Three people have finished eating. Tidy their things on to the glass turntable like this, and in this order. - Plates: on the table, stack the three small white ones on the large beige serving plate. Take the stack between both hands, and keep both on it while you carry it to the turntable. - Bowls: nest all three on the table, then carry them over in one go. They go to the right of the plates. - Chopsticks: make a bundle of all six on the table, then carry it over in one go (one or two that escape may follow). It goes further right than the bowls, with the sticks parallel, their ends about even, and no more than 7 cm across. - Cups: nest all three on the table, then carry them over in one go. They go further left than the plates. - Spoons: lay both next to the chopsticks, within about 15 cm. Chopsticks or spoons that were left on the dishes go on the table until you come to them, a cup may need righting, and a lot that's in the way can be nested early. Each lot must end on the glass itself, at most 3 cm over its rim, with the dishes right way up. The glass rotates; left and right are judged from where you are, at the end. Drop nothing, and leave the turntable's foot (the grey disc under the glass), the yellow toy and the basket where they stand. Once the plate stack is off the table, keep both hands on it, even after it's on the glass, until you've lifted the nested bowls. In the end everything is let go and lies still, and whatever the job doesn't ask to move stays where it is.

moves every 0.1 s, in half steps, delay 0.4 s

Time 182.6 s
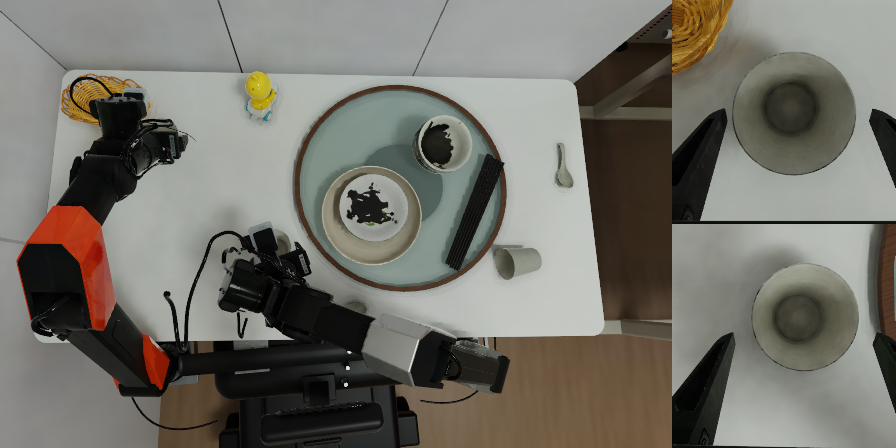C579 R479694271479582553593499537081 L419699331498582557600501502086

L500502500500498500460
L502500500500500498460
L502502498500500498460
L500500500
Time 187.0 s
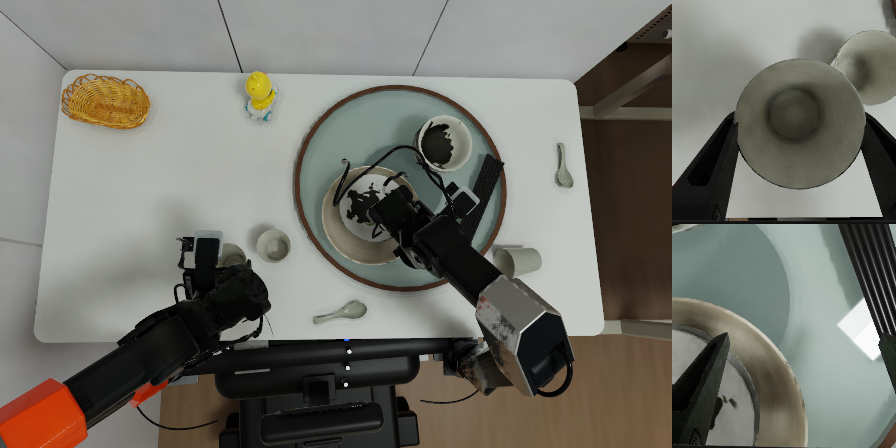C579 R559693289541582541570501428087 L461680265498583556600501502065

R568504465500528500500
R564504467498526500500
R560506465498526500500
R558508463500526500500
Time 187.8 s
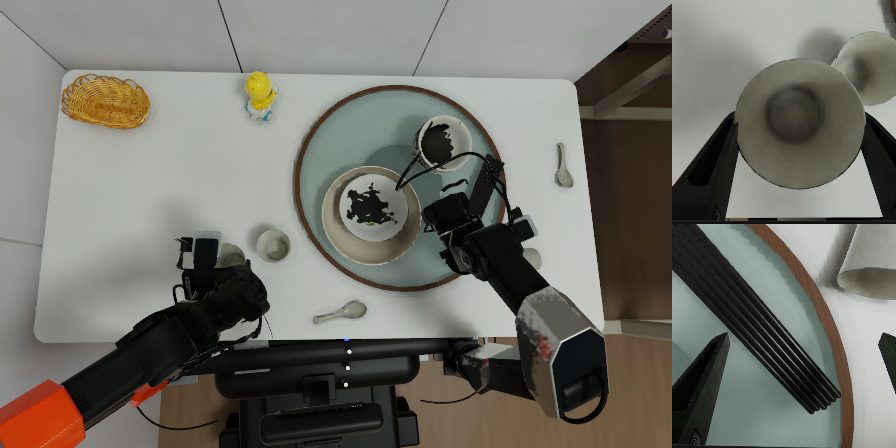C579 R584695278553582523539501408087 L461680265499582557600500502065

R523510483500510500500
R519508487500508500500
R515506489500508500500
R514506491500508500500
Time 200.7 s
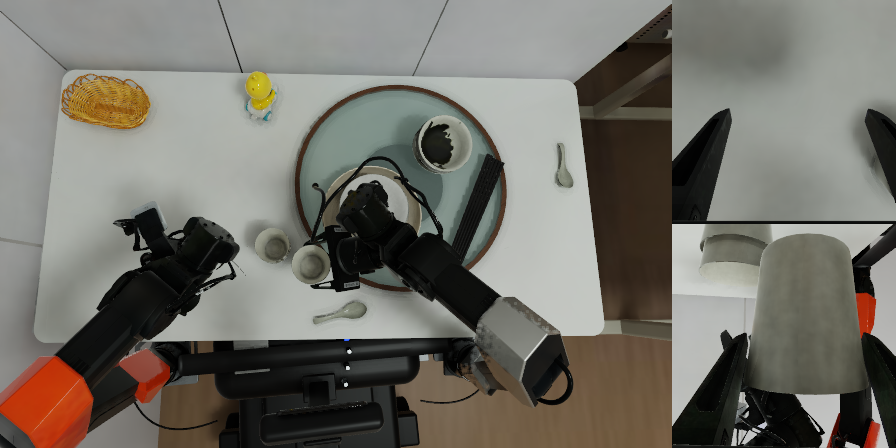C579 R495675264428567486520501402065 L440680275471582550587501549081

R437502531
R435508531
R435506531
R435504531
R451522524
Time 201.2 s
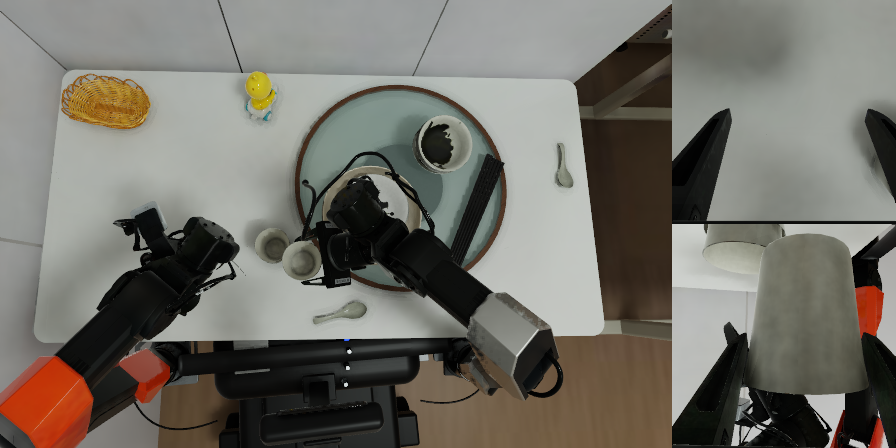C579 R490674266426566486520502402065 L440680275471582550587501549081

R467538517
R486532507
R496530504
R500530502
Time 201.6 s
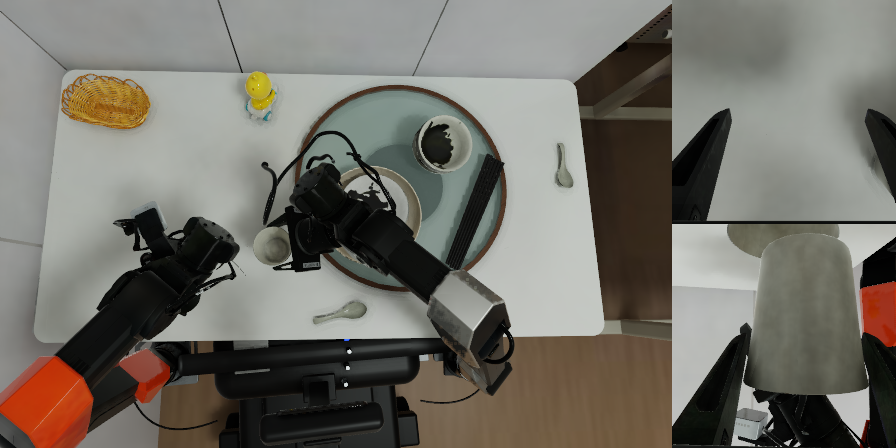C579 R477675272427567486520501402065 L440680275471582550587501549081

R500532498
R500526498
R500518500
R502516500
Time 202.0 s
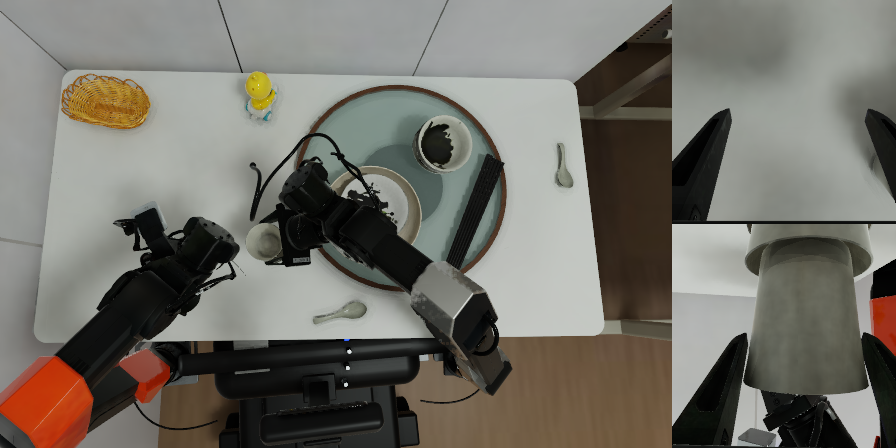C579 R474681274427567486520501402065 L440680275471582550587501549081

R502516500
R502516500
R500516500
R500510500
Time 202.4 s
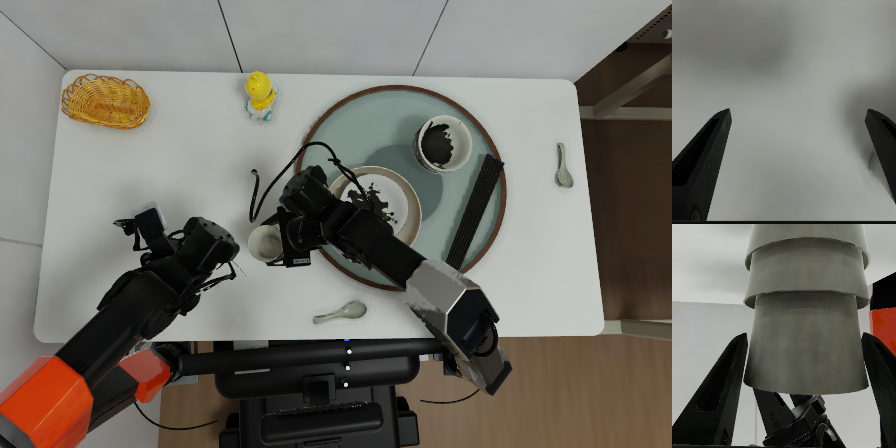C579 R474685274427567486520501402065 L440680275471582550587501549081

R500504500
hold
hold
hold
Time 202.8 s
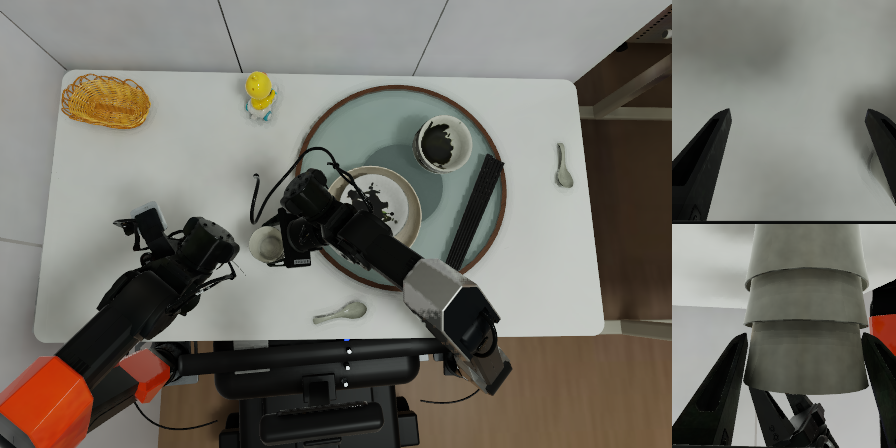C579 R474688274427567486520501402065 L440680275471582550587501549081

R500502500500500500517
R500502500500500500517
R500502500500500500514
R502504500
hold
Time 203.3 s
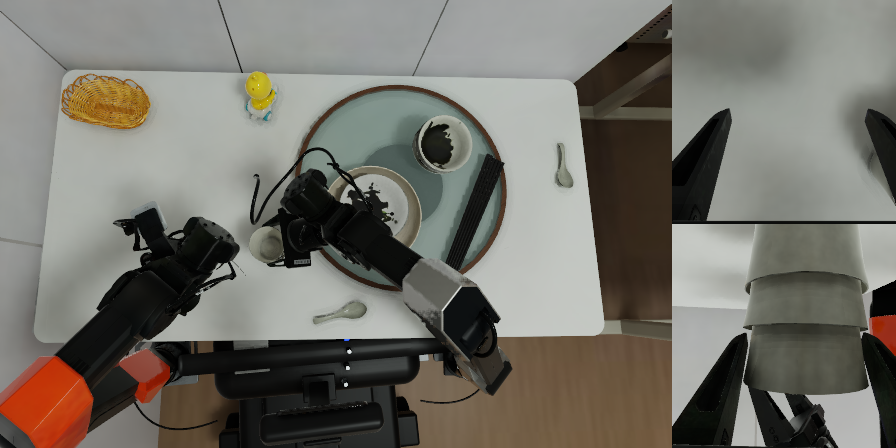C579 R474688274427567486520501402066 L440680275471582550587501549081

hold
hold
R520484503 L524494491502506502508
R540466508 L549488482506512502508
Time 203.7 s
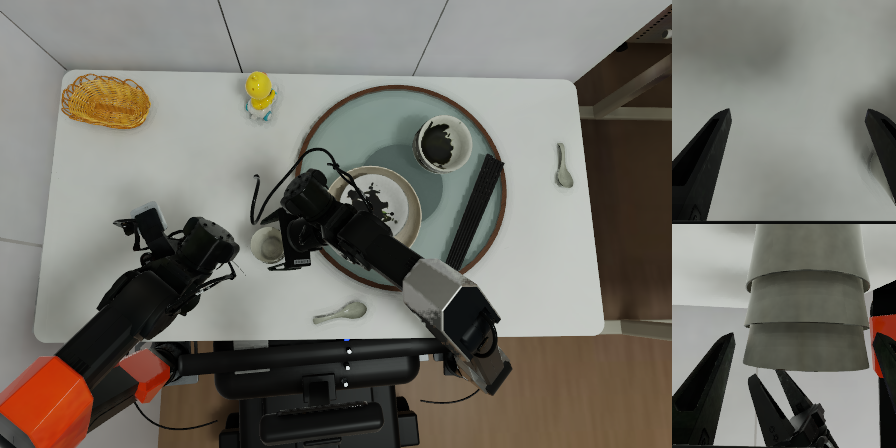C579 R474688274427567486520501402081 L440680275471582550587501549081

R551452516500504500500 L569496477508518502500
R553450520500508500500 L573506475508518502500
R543458518500508500500 L565512477504516504500
R551474522500512502500 L561514477504514504500
R563488529502518502500 L563514475506514504500
R571496531500520500500 L565516475506516504500
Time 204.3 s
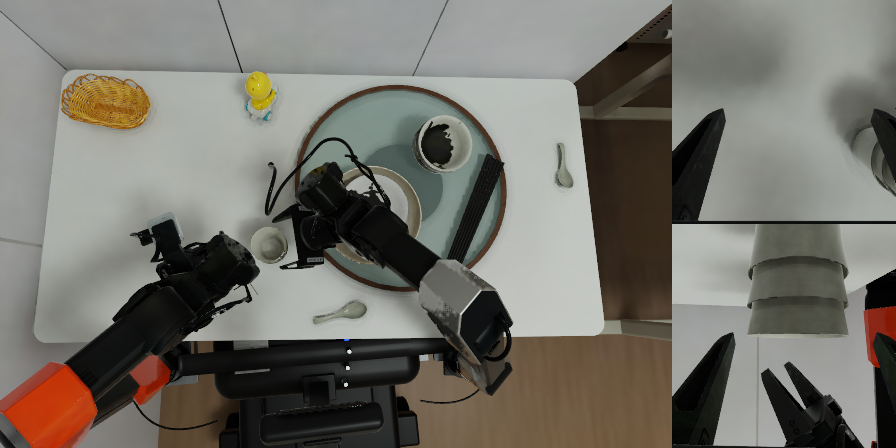C579 R482683275428568486519500402081 L449678272475579556590498543088

R571496531500518500500 L565516475504516504500
R571498533500518500500 L567514475506514504500
R571498533502518500500 L565514475506514504500
R569496533502518500500 L557520481504514504500
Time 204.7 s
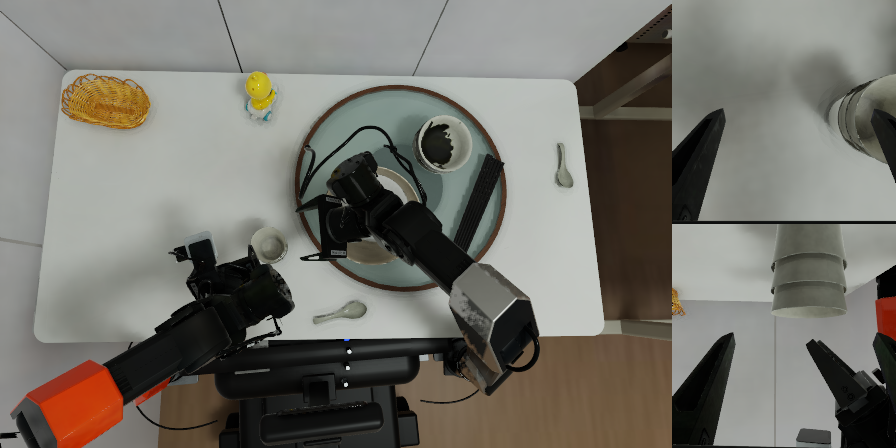C579 R494678279426567493509500400081 L462681267479576562594499533088

R571494533500520500500 L549524488506512504500
R569494531500520500500 L542524494506510504500
R571494531500518500500 L526518495502506502500
R567494529500516500500 L510508498
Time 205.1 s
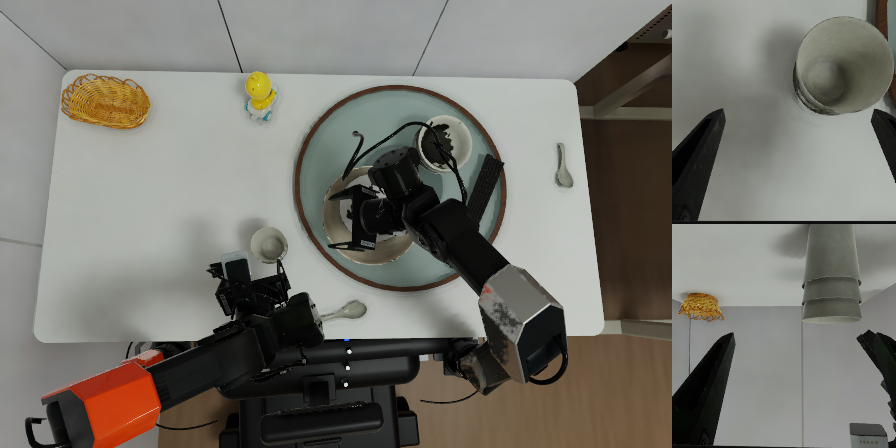C579 R506678285426568501498500400081 L472683263483573566597500525088

R559496527500516500500 L502504498
R545496518500512500500 L502502498
R535502514500510500500
R528506511500508500500
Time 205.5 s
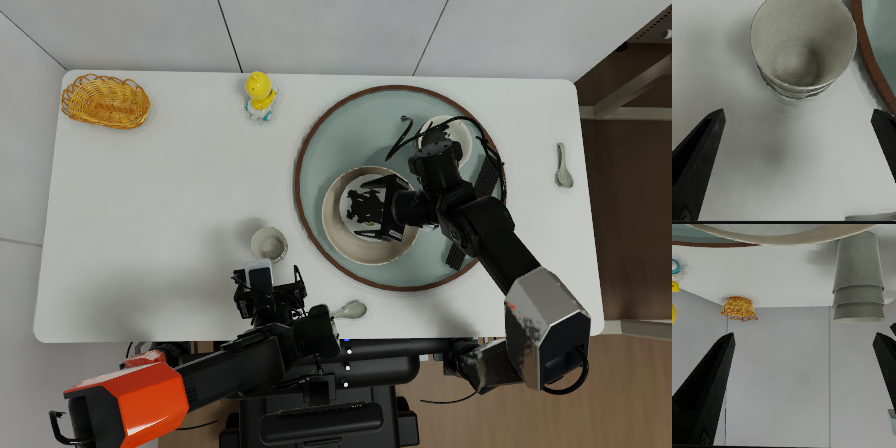C579 R521677292427567512484500401081 L479686262486571569598500520088

R524508509500508498500
R520504509502506500500
R518502509502504500500
R516504509500504500500
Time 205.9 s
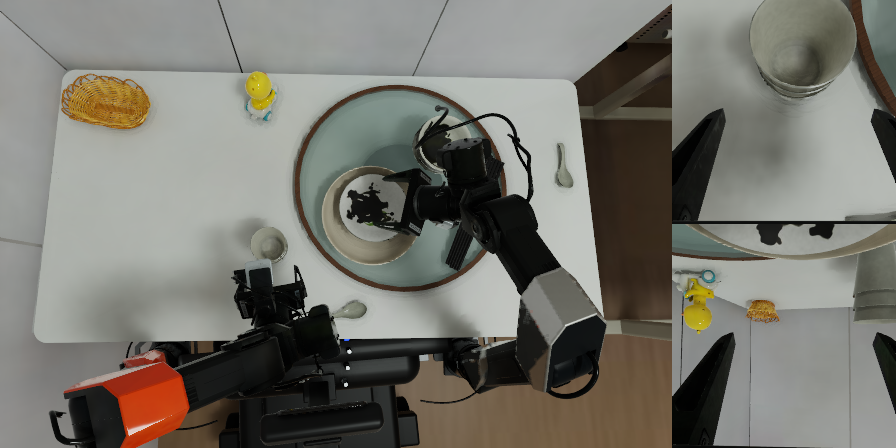C579 R527677295428567516478500403081 L479686262486571569598500520088

R516506509500506500500
R516506507
R512504505
R506500502
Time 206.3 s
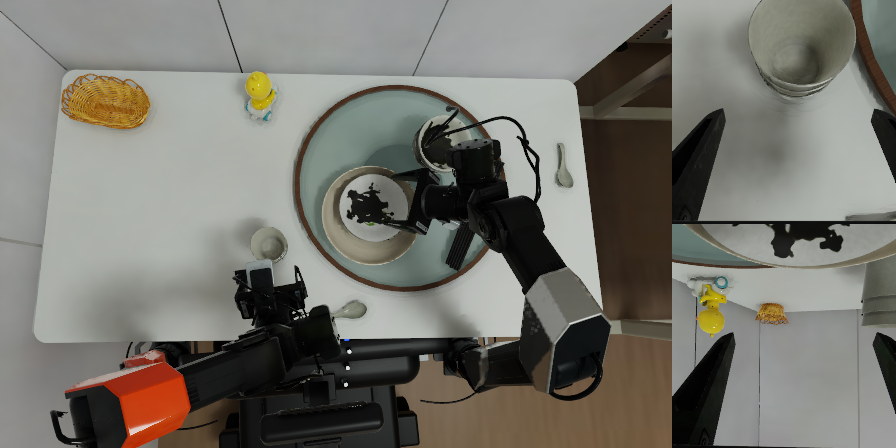C579 R531678296429567519474500403081 L479686262486571569598501519088

hold
hold
hold
L501514514
